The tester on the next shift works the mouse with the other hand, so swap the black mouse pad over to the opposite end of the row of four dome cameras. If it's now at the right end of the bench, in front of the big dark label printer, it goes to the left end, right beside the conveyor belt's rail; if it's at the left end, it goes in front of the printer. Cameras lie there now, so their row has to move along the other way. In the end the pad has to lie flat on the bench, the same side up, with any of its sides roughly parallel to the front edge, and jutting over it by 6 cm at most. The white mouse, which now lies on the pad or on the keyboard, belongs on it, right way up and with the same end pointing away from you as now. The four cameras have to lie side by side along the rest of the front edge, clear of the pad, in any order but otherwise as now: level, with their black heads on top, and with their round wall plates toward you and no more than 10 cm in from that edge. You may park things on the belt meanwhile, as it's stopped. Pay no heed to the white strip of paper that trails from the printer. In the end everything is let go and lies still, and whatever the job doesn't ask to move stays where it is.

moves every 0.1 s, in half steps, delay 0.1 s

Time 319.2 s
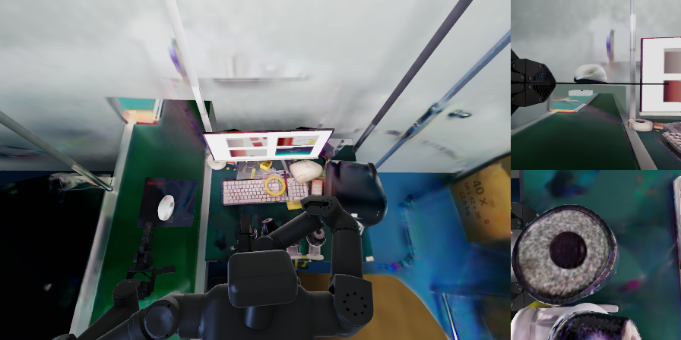C566 R500816294500599510600501498054e573717306 L398773314500500600500600500002e388703201

R502514501
R502514501
R502510501
R502506501e504512493
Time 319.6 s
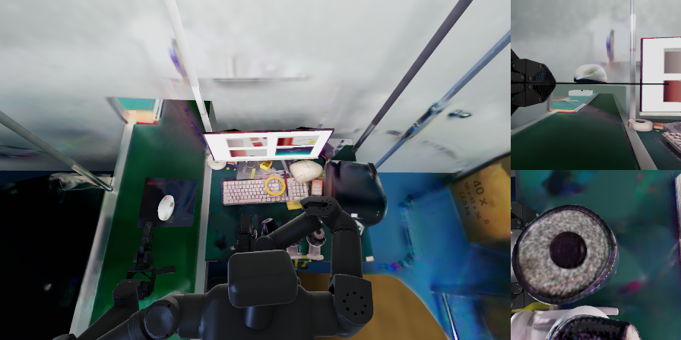C566 R500818295500599510600501498054e573719305 L398773314500500600500600500002e388703201

Re505512494
R504502502499502497514
R503500504501500498511
R501500503500500500509
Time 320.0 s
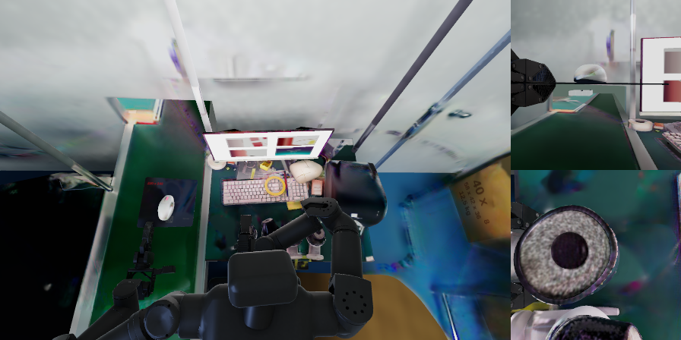C566 R500818294500599510600500498058e573720305 L398773314500500600500600500002e388703201

hold
hold
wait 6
R500476500
R500452500
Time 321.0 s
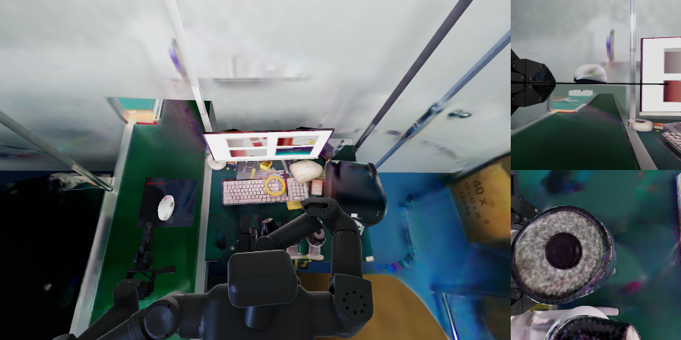C566 R501817294501600510600499498064e574718305 L398773314500500600500600500002e388703201

R495418502
R496396503
R495382506
R495380506
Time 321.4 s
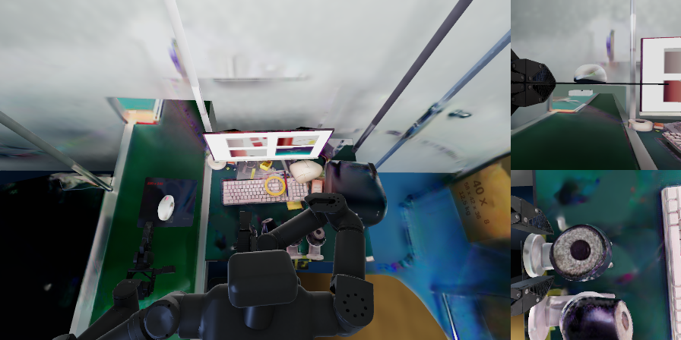C566 R501798294501600509600499498064e578711307 L398773314500500600500600500002e388703201

R523394503
R552406500
R570446500502504501500e568434495
R570478500e564438490
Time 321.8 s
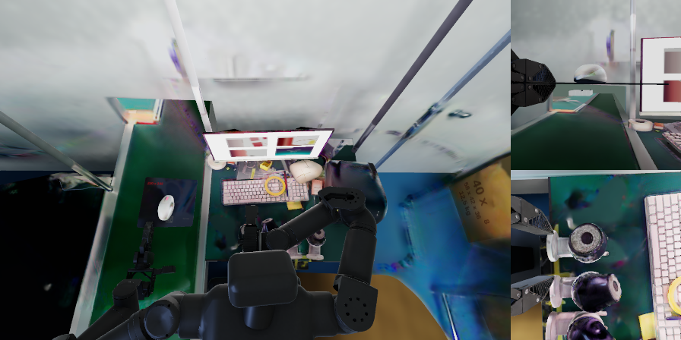C566 R509781294500600510600501497064e587702308 L398773314500500600500600500002e388703201

R577494500
R553498498
R549500496500502500500
R564500495e557460473
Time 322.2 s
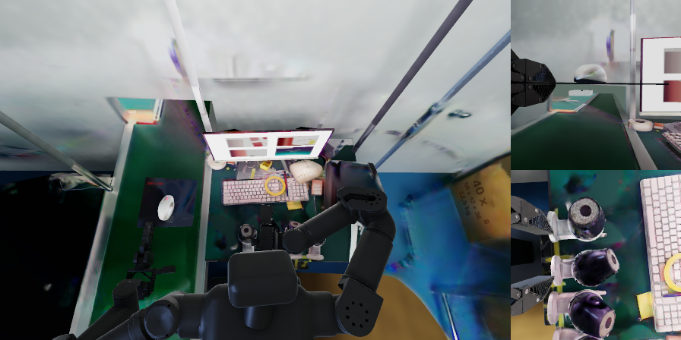C566 R521780294500599511600500497064e599693304 L398773314500500600500600500002e388703201

R577500495500504500500e567454463
R552498500
R551500497
R561500496500502500500
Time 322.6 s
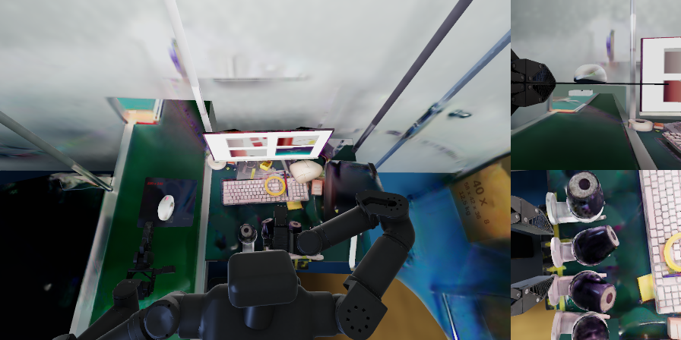C566 R533780293500599511600500495064e611688296 L398773314500500600500600500002e388703201

R575500494
R549500496
R549500496
R561500496500502500500
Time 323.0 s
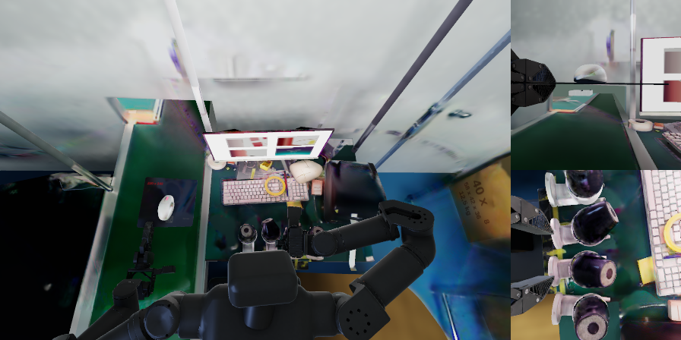C566 R545780292501599511600500495064e623686284 L398773314500500600500600500002e388703201

R574500496
R548500498
R548500498502506501505
R563500497502504501505
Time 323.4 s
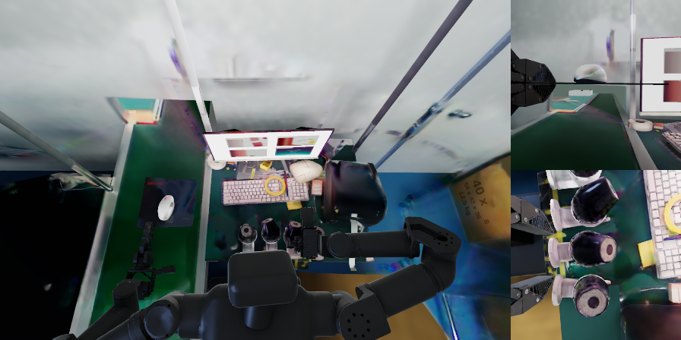C566 R557780292501599511600500493065e633687267 L398773314500500600500600500002e388703201

R573502495
R547500500
R542512502500506500500
R543524500
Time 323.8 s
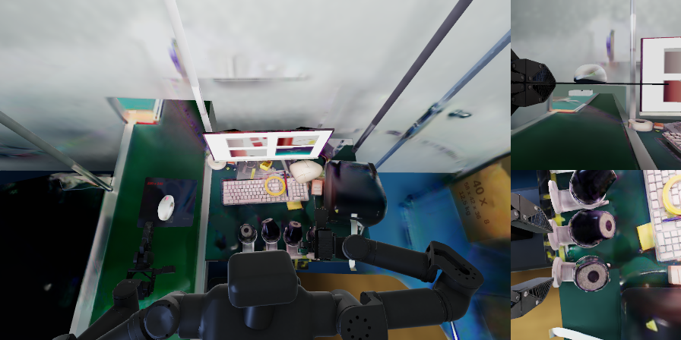C566 R568781291501599511600500491068e639691250 L398773314500500600500600500002e388703201

R542528497
R534522495
R525516495
R511518497
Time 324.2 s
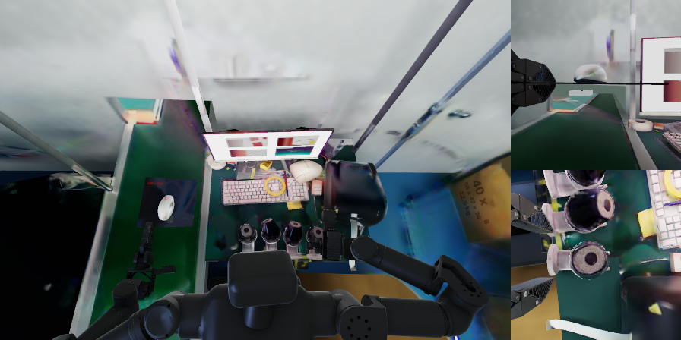C566 R575785291501599510600500490068e640693242 L398773314500500600500600500002e388703201

R503520499
R502520496
R502516496
R500516496
